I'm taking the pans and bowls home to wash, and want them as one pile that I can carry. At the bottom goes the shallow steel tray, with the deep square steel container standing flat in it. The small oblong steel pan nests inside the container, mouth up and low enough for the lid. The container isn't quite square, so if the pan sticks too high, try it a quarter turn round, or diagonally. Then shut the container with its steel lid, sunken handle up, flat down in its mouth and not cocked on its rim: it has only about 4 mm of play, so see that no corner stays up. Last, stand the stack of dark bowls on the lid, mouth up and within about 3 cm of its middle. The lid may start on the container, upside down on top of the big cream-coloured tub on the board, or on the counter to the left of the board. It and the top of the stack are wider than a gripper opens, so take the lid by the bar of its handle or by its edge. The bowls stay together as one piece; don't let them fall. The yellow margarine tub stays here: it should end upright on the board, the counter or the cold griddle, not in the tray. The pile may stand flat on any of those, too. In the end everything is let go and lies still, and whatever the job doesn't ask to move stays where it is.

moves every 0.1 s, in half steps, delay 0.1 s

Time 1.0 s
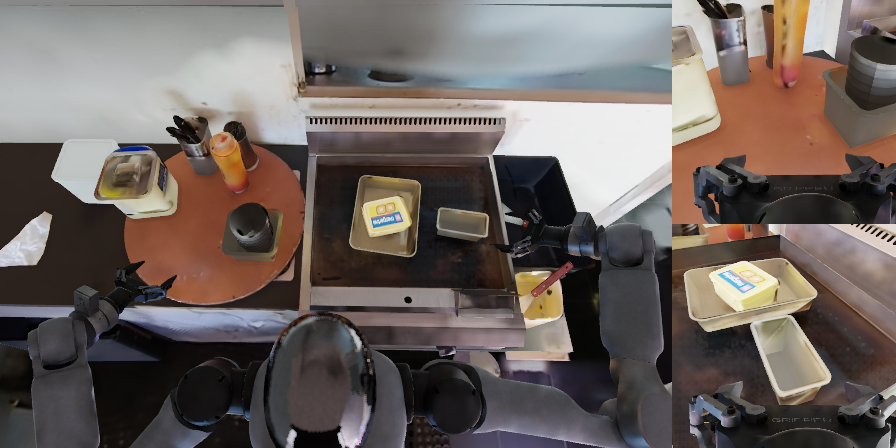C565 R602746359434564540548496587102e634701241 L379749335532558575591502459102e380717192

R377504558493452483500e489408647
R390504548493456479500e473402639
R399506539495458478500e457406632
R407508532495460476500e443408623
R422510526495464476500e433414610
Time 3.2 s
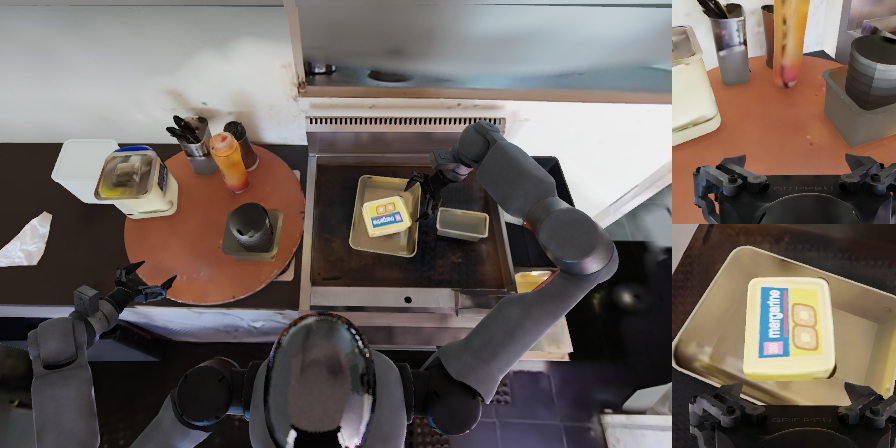C565 R549759379456589490478500597102e605659306 L379749335532558575591502459102e380717192

R474532489493500520500e505528513
R477522492494500522500
R487512495497500514484
R497506499498502505484
R498498501500500500488
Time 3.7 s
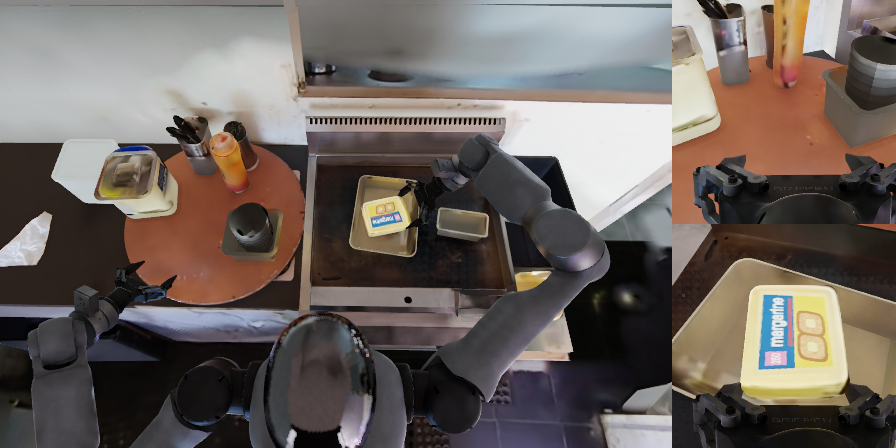C565 R544765377444582486477501597097e606665308 L379749335532558575591502459102e380717192

R498498501500500500491
R500498500500500500491
R497498499500500500491
R497478499
R499456498
R499430503
R499418503
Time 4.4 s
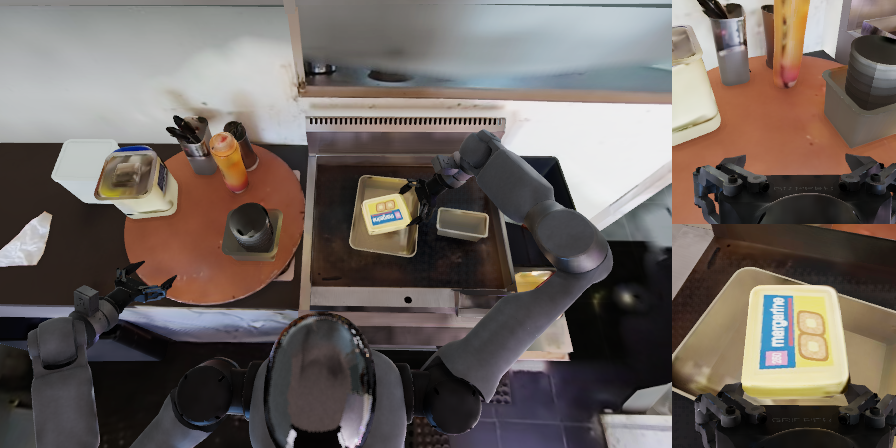C565 R544759376444582486477501597096e606663307 L379749335532558575591502459102e380717192

R497418503
R500422504
R500454504e490474491
R500484506e491484499
hold
